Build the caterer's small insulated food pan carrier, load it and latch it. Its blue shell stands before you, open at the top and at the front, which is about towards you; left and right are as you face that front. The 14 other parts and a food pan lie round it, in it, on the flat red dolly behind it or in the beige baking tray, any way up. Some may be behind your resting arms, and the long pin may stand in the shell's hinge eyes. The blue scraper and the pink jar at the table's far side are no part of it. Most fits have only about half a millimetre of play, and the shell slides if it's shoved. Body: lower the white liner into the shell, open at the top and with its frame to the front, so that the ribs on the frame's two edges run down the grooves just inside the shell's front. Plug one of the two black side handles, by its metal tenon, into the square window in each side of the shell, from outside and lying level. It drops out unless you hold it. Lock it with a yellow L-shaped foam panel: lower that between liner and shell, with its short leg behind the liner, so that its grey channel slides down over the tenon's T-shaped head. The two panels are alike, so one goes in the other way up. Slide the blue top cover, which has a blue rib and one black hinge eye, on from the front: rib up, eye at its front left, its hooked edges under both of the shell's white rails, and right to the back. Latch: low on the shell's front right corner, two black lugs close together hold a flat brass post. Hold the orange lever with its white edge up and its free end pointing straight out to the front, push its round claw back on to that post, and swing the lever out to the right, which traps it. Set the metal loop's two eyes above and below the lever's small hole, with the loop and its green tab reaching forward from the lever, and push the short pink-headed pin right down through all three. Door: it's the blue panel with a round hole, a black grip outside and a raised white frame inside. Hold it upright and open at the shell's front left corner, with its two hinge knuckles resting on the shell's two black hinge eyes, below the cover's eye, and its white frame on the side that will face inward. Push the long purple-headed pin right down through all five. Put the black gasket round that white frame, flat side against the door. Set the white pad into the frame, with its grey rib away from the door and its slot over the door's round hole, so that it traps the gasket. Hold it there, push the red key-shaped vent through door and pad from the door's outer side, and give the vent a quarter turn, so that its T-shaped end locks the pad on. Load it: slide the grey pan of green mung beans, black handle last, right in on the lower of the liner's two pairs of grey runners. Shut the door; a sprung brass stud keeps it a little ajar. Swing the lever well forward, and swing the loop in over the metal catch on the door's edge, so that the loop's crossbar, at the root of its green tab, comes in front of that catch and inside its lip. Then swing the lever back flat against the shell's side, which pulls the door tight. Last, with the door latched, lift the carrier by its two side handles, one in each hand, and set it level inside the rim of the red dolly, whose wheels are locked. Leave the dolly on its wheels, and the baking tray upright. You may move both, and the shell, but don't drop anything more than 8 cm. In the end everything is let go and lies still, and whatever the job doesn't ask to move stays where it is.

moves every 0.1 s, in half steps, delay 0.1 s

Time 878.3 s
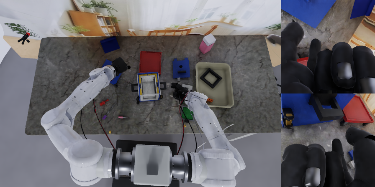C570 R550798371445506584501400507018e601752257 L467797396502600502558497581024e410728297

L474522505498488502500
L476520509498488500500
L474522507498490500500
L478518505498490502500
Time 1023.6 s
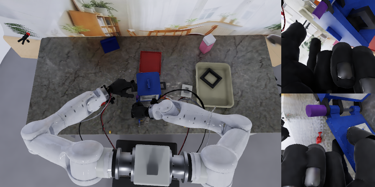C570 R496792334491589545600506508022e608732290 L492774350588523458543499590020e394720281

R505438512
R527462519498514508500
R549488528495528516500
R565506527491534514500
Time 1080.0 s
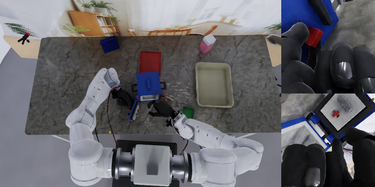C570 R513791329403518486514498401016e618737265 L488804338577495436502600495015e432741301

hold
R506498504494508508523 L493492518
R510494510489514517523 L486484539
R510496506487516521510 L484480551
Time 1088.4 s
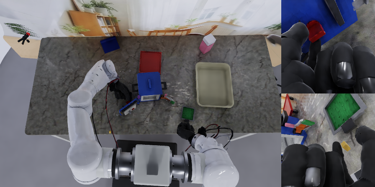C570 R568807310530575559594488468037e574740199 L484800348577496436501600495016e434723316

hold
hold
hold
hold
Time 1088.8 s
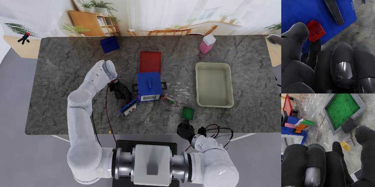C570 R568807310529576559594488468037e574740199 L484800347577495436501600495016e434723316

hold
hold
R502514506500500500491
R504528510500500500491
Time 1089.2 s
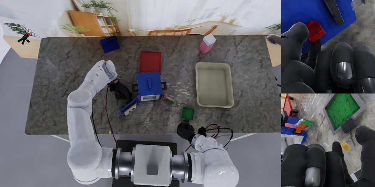C570 R568807310529576559594488468036e574740199 L484800347577495436501600494016e434723316

R504524510
R505518512e479518517
R505514516e475520519
R507510518
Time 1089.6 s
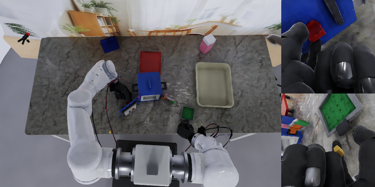C570 R568812312529576558594488469031e572743202 L484800347577495436501600495016e434723316

R507506512
R504504510
R505504512
R507504514e485514515
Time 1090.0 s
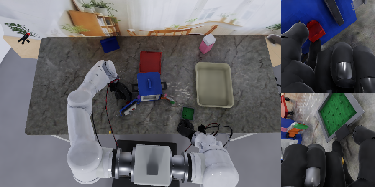C570 R569813315529576559594489468031e571745205 L484800347577495436501600495016e434723316

R507504512e483514515
R504502510
R502502504
hold
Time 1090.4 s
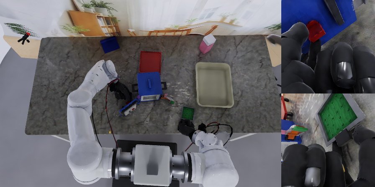C570 R570814317529576559594488468031e569747207 L484800347577495436501600495016e434723316

hold
hold
R500500500500500500470
R500500500500500500470
R500500500500500500480
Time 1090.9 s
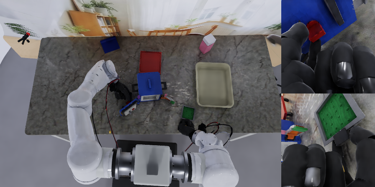C570 R570814317529576559594488468024e569747207 L484800347577495436501600495016e434723316

R500500500500500500480
R500500500500500500480
hold
Re530494495
Re558486491
R498502494e572480491
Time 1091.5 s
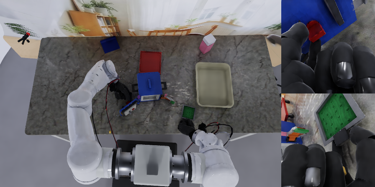C570 R571814317530575559594489467024e572747207 L484800347577495436501600495016e434723316

R498502496e574478496
Re572478499
hold
R500502496
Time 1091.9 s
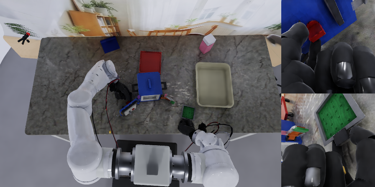C570 R570814317529575559594488468024e582744206 L484800347577495436501600495016e434723316

hold
hold
hold
hold
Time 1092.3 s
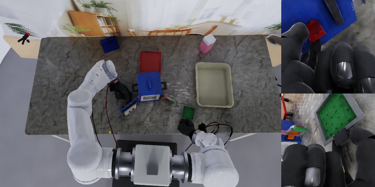C570 R570814317529576559594488468024e585743206 L484800347577495436501600495016e434723316

hold
R500472500
R500442500
R486440495502496500490e467494480
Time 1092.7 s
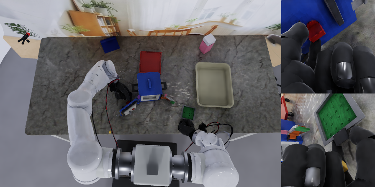C570 R570810316529576558594488468024e585742205 L484800347577495436501600495016e434723316

R471452487502494500490e451498478
R451474480500494502490
R441490473500492500490
R437498471500492502490e463490480
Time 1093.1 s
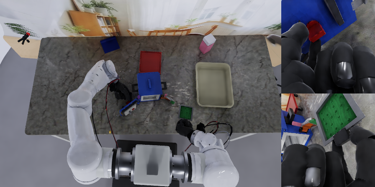C570 R563803313527575560595488473024e579740201 L484800347577495436501600495016e434723316

R435498471500490502490e461490482
R433498473500490502490
R437498473500492502490
R433498489500492502490
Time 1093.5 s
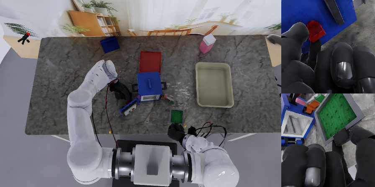C570 R551803308523575562597488479024e574738198 L484800347577495436501600495016e434723316

R428498501500490502490
R438496509500490502490
R443498521500492502490
R437500531500492502490
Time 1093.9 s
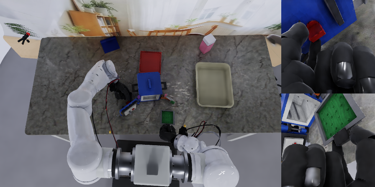C570 R538803308519576562598488486024e572740199 L484800347577495436501600495016e434723316

R438498535502490502490
R438496537502490502490
R440498537500492502490
R444496533500492502490
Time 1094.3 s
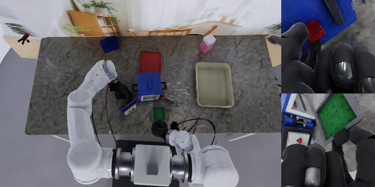C570 R526803314515576563599488492024e570746206 L484800347577495436501600495016e434723316

R463498522502494500490
R477502525
R485510529500498500490
R489508529
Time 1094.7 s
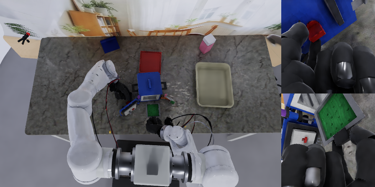C570 R519803319512576564599488495024e568751212 L484800347577495436501600495016e434723316

R491508522500498500490
R491506518
R493506516
R495504514500498500490
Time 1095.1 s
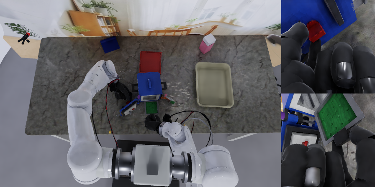C570 R518804323511576564599488496024e567754217 L484800347577495436501600495016e434723316

R495506514
R495506516
R494504510
R496500504
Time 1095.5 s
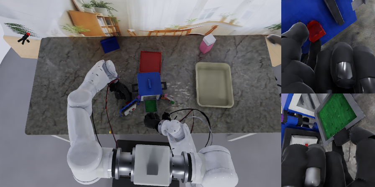C570 R517805325511576564599488497024e567755220 L484800347577495436501600495016e434723316

hold
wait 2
R498502504502500496490
R498502508504502490490
R498500508504502494490
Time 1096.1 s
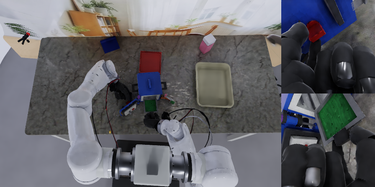C570 R517805326513575565599485496024e566755220 L484800347577495436501600495016e434723316

R496498506
R498502510
R499502514
R501500514
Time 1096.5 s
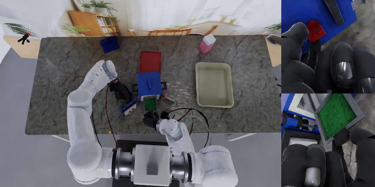C570 R516806328515574566599484496024e566756221 L484800347577495436501600495016e434723316

R501500514
R499498514
R499500514
R498500508
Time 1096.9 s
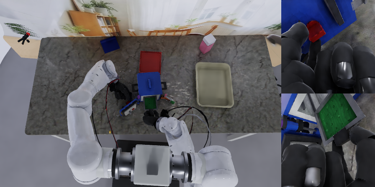C570 R516806330515574566599484496024e565757223 L484800347577495436501600495016e434723316

hold
hold
hold
R499500520
R498500538
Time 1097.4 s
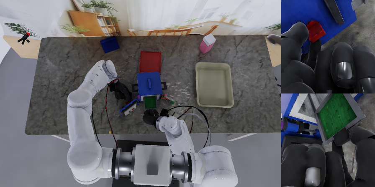C570 R516806332515574566599484496024e565757225 L484800347577495436501600495016e434723316

R498498548500498500490
R498498546
R500496534
R501498526
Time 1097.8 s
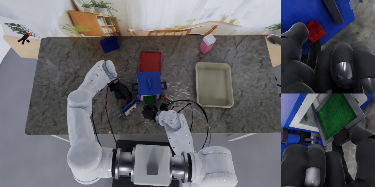C570 R515806339514574565599484497024e564760233 L484800347577495436501600495016e434723316

R501500522
R501500522
R501500518
R501500516
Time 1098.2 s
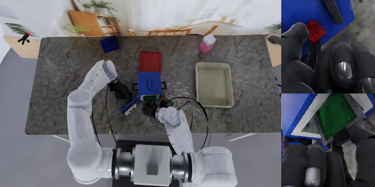C570 R515806343514574566599484497024e563761237 L484800347577495436501600495016e434723316

R501502516
R501502516
R501502512
R500500506
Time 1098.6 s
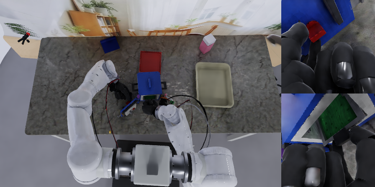C570 R515806346514574565599484497024e563761239 L484800347577495436501600495016e434723316

hold
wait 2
R502500502502498500515
R502500502502498500515
R502500500500500500512
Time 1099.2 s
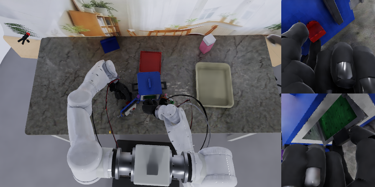C570 R515806347514574566599484497027e563761240 L484800347577495436501600495016e434723316

hold
hold
hold
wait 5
R499504476500500500540
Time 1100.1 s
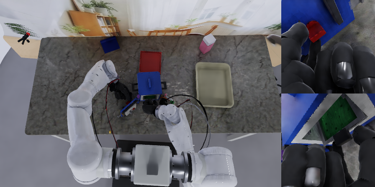C570 R515806347514574566599484497032e563761239 L484800347577495436501600495016e434723316

R500506450500500500540
R500500460510492490524
R501488484521484481509
R498482496525482479500
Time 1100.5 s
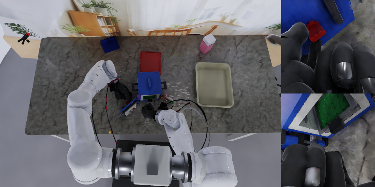C570 R516806341515569570598479500076e566760233 L484800347577495436501600495016e434723316

R498482496523482477500
R498482496523482477500
R498480498523482477500
R498482496523482477500
